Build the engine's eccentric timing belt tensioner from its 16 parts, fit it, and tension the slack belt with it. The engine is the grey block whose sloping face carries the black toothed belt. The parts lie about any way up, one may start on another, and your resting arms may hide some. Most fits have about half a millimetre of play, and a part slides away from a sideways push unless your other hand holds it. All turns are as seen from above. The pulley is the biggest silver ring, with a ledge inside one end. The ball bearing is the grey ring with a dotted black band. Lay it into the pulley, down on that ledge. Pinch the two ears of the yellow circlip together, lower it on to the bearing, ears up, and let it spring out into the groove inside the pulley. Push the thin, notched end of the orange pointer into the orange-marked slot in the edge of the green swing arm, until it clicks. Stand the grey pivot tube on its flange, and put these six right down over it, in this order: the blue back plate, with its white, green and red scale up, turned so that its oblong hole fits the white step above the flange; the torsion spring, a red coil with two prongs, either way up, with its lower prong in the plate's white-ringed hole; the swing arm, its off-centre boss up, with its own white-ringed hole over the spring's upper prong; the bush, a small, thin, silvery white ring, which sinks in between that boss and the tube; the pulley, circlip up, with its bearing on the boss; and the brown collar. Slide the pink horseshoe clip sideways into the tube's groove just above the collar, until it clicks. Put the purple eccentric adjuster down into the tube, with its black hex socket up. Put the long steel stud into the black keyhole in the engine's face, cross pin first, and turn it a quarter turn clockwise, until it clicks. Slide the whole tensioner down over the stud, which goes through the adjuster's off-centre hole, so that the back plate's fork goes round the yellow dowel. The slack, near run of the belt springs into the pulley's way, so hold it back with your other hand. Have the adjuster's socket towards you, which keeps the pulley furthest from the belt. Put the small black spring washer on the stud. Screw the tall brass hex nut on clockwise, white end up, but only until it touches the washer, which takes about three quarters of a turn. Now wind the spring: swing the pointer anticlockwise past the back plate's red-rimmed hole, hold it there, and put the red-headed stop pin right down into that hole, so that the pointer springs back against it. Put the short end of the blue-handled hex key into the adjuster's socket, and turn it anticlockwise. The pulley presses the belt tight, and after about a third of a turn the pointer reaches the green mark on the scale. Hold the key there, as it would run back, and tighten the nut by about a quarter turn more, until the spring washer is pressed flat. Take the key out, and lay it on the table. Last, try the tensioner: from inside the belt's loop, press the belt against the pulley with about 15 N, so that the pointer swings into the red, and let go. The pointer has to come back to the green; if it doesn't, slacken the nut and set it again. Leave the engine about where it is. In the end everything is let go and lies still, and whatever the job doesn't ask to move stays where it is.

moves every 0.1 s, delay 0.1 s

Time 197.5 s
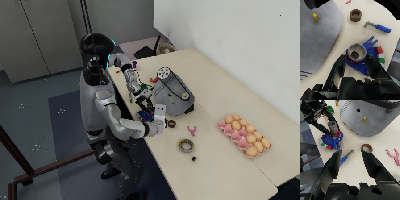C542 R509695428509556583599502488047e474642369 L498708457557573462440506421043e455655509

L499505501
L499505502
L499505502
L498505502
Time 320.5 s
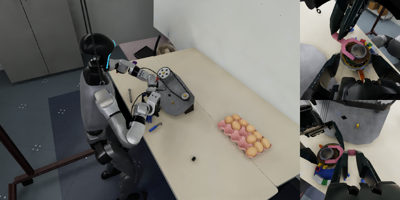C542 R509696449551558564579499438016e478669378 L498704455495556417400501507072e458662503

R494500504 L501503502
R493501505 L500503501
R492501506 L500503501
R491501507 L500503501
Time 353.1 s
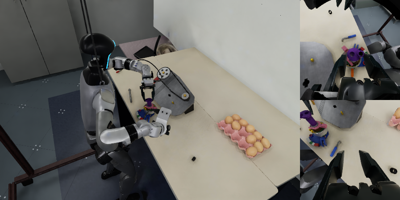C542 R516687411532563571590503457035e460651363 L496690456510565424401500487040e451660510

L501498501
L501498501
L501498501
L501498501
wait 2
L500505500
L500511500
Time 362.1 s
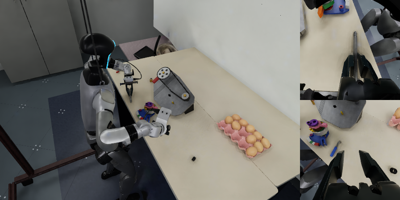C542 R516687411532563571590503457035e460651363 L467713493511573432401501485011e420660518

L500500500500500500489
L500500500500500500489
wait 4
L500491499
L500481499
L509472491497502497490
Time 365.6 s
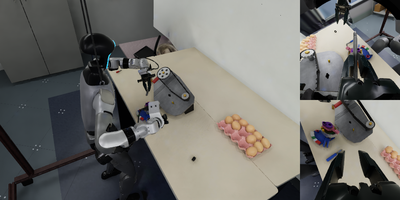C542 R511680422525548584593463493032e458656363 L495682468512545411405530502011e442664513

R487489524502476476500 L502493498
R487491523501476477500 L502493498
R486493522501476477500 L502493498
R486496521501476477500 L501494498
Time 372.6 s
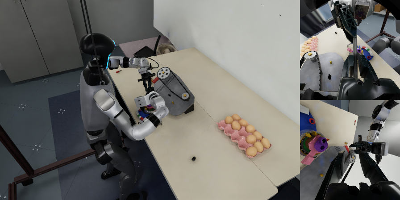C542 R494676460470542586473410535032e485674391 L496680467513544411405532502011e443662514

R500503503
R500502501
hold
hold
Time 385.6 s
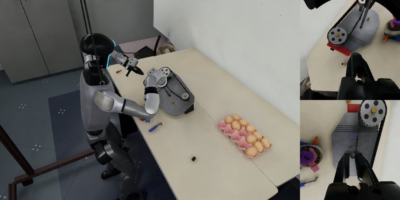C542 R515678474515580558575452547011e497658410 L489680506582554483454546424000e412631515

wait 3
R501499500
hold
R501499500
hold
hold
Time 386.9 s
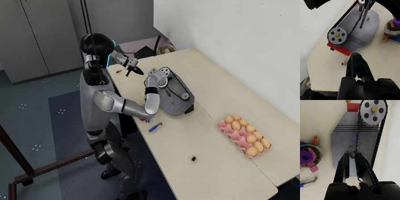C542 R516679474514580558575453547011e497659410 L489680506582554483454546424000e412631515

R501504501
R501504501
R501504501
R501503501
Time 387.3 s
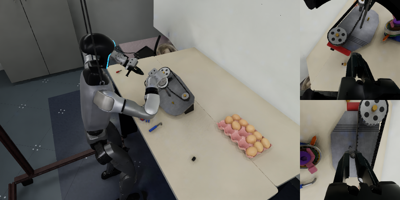C542 R517679475514580559575453546011e497659410 L489680506582554483454546424000e412631515

hold
hold
hold
hold
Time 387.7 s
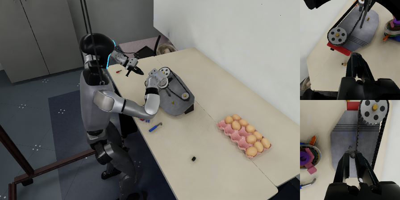C542 R517680475514580559575453546011e497659410 L489680506582554483454546424000e412631515

hold
R500502501
R500503501
R501504501
R501504501
R502505502
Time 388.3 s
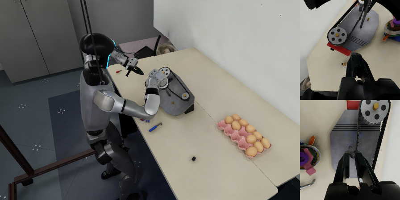C542 R517681475514580559575452546011e497660410 L489680506582554483454546424000e412631515

R502505502
R503507502
R503508503
R503508503
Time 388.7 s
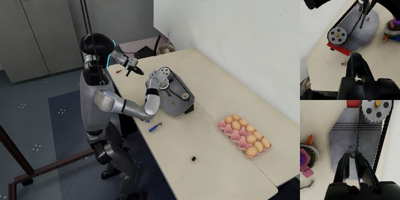C542 R518683476514580559575453546011e496661411 L489680506582554483454546424000e412631515

R503507502
R503508502
R503508502
R503507502
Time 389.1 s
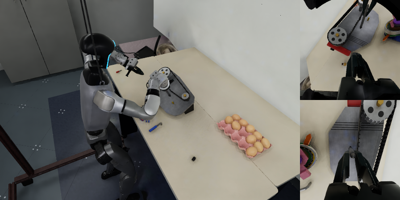C542 R519684476513580558574453548011e496661411 L489680506582554483454546424000e412631515

R503507501
R503507501
R503506500
R503506500
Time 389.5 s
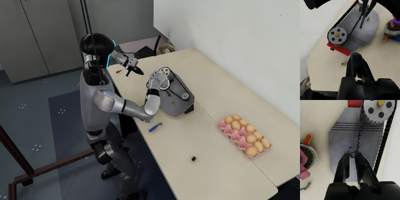C542 R519684476513580559574453548011e496661411 L489680506582554483454546424000e412631515

R503506500
R503506500
R503506500
R503506500
R503506500
R503506500
R503506500
R503506500
R503506500
R503506500
R502503500
R500499499
R500499499500502500515
R500499499500501500515
R500500499500500500512
hold
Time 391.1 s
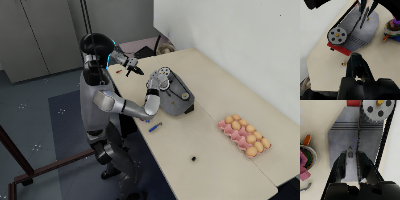C542 R519684476514580559574452547024e496661411 L489680506582554483454546424000e412631515

hold
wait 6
R501501500497496499500
R501503500495491497500
R502504500492484494500
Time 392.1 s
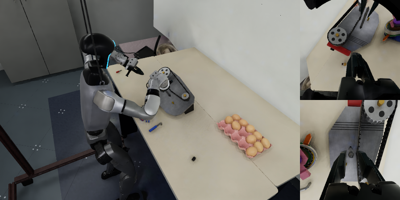C542 R519685476513581557572453551025e497660411 L489680506582554483454546424000e412631515

R502505501490479492500
R501503501488476492500
R499503500487475493500
R498502499488476493500
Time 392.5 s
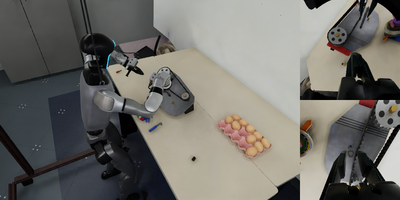C542 R520685476508586550554454570025e497657412 L489680506582554483454546424000e412631515

R498502500488476494500
R498501500489478494500
R499501500490480495500
R499502499492484496500
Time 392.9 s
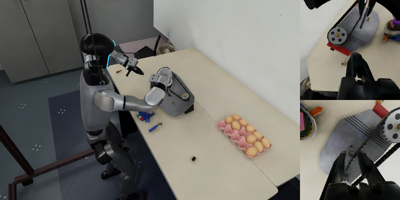C542 R520685476503592540528461588025e498652416 L489680506582554483454546424000e412631515

R499501500494487497500
R499500500496492498500
R500499500498496499500e500492502
Re501493500
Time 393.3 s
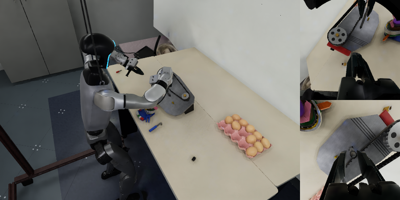C542 R520686475501594534515467593025e498650419 L489680506582554483454546424000e412631515

hold
hold
R500498501
R500498501
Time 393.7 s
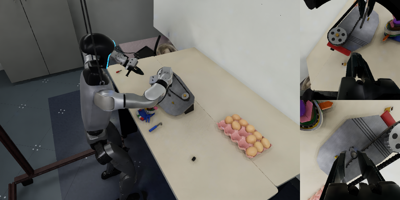C542 R520686475500594533514467594025e498649419 L489680506582554483454546424000e412631515

hold
R500498501
R500499501
R500498501
R500498501
R500498501
R500498501
hold
R500498501
R500498501
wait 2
R500499501500500500475
R500500501500500500475
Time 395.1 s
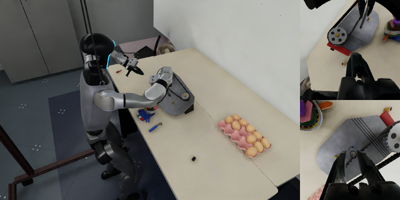C542 R520686476501594533514467593012e498649419 L489680506582554483454546424000e412631515

R500500500500500500488
R500501500500500500489
R500501500500500500489
R500501499499500500489
R500500500
hold
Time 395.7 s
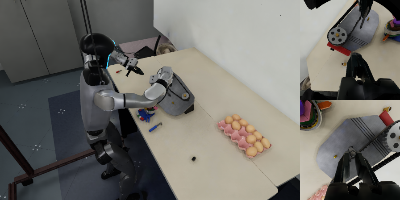C542 R520686476501594534514467593011e498649419 L489680506582554483454546424000e412631515

hold
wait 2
R500501500
R501502500
R502503500
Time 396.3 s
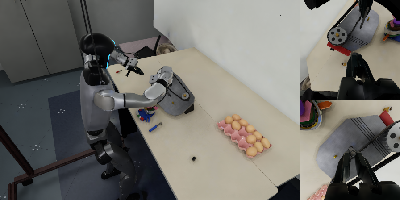C542 R520686476501594533513467593011e498648420 L489680506582554483454546424000e412631515

R502504500
R502503500
R502503500
R501503500
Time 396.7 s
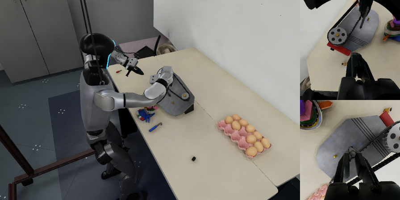C542 R520686476500594533513467594011e498648420 L489680506582554483454546424000e412631515

R501503500
R501503500
R502503500
R502503500
R501503500
R501503500
R501503500
R501503500
R501503500
R502503500
R502503500
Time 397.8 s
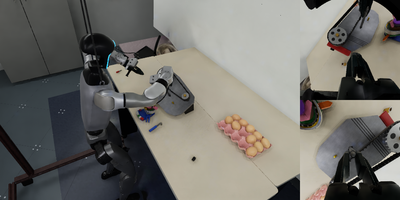C542 R520685476500594533513467594011e498648420 L489680506582554483454546424000e412631515

R501504500
R501503500
R501503500503506501490
R501502500506512503490
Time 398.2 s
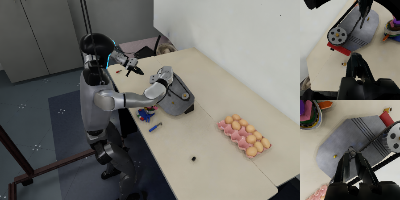C542 R520686476500594533514467593011e498649419 L489680506582554483454546424000e412631515

R501501500510519505490
R502501499512524507490
R502501499512526508490
R502501499512526508490
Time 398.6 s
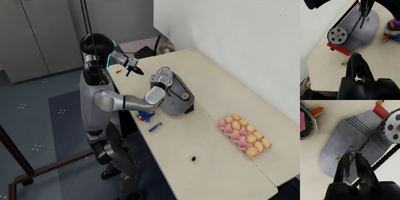C542 R520686476502590542534459585011e498652415 L489680506582554483454546424000e412631515

R502501499512526507490
R502501499513526507490
R502501499513527507490
R502501499513526508490
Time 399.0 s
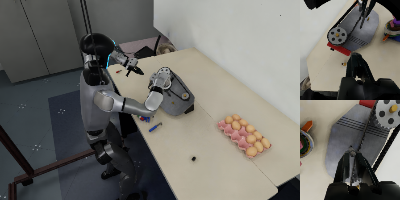C542 R520686476509584553561453564011e498656411 L489680506582554483454546424000e412631515

R502501499513526508490
R502501499513526507490
R501502499512527507490
R501502499512527507490
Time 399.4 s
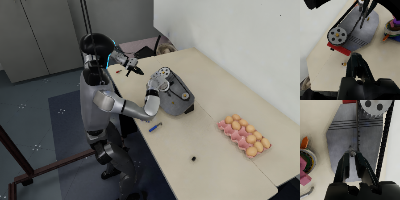C542 R520686476519577561581452535011e496662410 L489680506582554483454546424000e412631515

R501502498512526507490
R502502498512526507490
R502502498512526508490
R502502498512526507490
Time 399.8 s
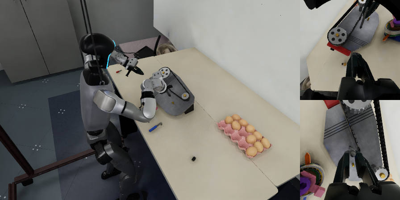C542 R519686476532570564590457502011e493668414 L489680506582554483454546424000e412631515

R501502498510522506490
R501502498508518505490
R501502498507515504490
R501502498506514503490
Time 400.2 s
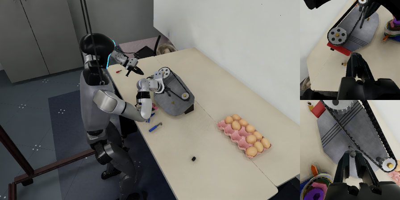C542 R520686476543565562590467471011e487675421 L489680506582554483454546424000e412631515

R501501498505513502490
R501501498504512502490
R501501498502507501490
R501501498500503499490
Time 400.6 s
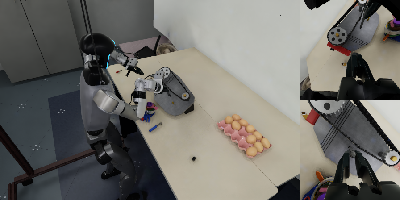C542 R520686477549563560587473459011e482679426 L489680506582554483454546424000e412631515

hold
hold
hold
hold
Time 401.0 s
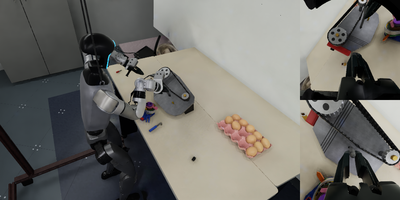C542 R520686476549563560587473458011e481679427 L489680506582554483454546424000e412631515

hold
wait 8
R499500499
R498498498
R497496498
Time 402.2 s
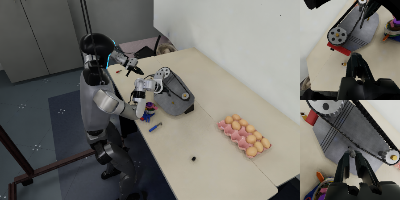C542 R520686476549563560586473458011e480679427 L489680506582554483454546424000e412631515

R497494498
R498494498
R498494500
R498494501
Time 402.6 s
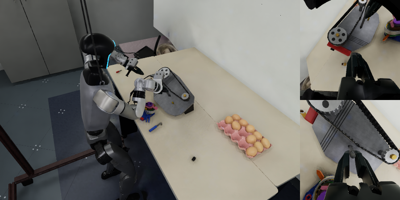C542 R519686476549565558587472458011e480679428 L489680506582554483454546424000e412631515

R499494500
R499494500
R498494501
R498494501502500498490
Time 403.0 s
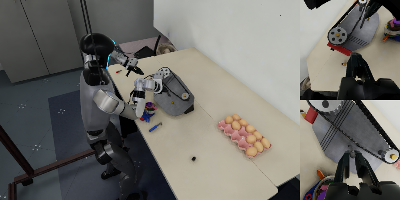C542 R519686476549565558587472458011e480679428 L489680506582554483454546424000e412631515

R499494501502500498490
R499494501502500498490
R499494501
R499494501502501498490
R499494500
R499494500
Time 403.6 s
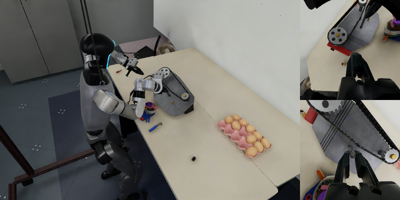C542 R519686476549565558586472458011e480679428 L489680506582554483454546424000e412631515

R499494500
R499494501
R501497502502500498490
R502500502502500498490
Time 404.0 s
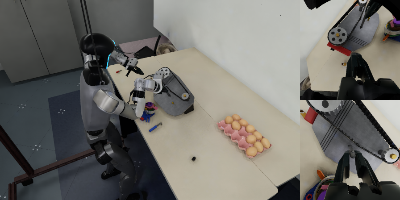C542 R519686475549565558586473457011e479679428 L489680506582554483454546424000e412631515

R501500502
Re493504503
Re495503502
hold
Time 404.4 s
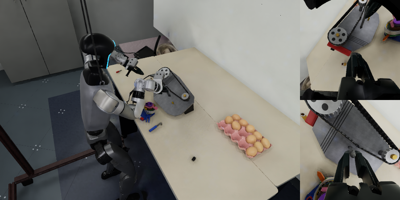C542 R519686476549563560586474457011e478680429 L489680506582554483454546424000e412631515

hold
hold
R500500501499499498523
R500500501499499498523
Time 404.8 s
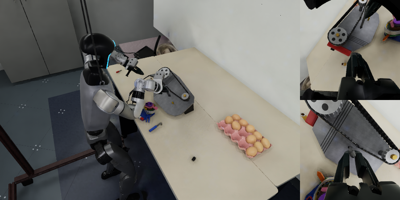C542 R520686476550563560586473457013e477680429 L489680506582554483454546424000e412631515

R499501501500500499517
R497501501
R497501501
R498501501
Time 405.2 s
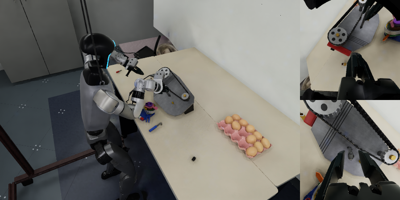C542 R520685476550563560586472457032e477681430 L489680506582554483454546424000e412631515

R498501500
R498501500
R497501501
R497501501
R498501501
R497501501
R497501501
R497501501
R497501501
R497501501
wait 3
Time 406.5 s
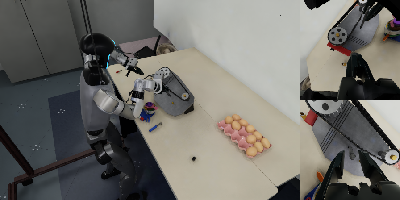C542 R519686476550563560586472457032e477681429 L489680506582554483454546424000e412631515

hold
hold
R499497499497495499500
R497493498495490497500
R495487496492483495500
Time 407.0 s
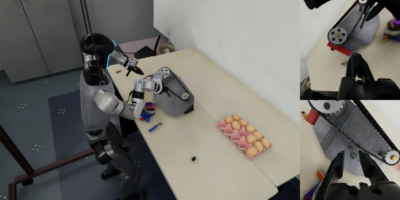C542 R519685475548564560588470462032e479680427 L489680506582554483454546424000e412631515

R492483497490477493500
R491481497488474492500
R488482498488473493500
R488483492490473495495
